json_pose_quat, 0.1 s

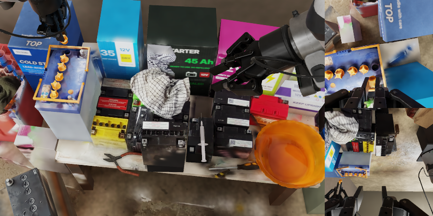R 432 -99 432, 1 74 -67, -100 1 0, 36. L 678 294 288, 1 -4 -100, 96 -26 2, 15. Camera 11 10 1049, 49 1 -87, 0 -100 -1
{"right": {"position": [0.432, -0.099, 0.432], "rotation": [0.289, -0.644, 0.649, 0.285], "gripper": 0.036}, "left": {"position": [0.678, 0.294, 0.288], "rotation": [0.020, 0.795, 0.606, -0.006], "gripper": 0.015}}

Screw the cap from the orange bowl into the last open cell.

{"right": {"position": [0.431, -0.099, 0.433]}, "left": {"position": [0.688, 0.295, 0.271], "rotation": [0.005, 0.771, 0.637, -0.001], "gripper": 0.000}}
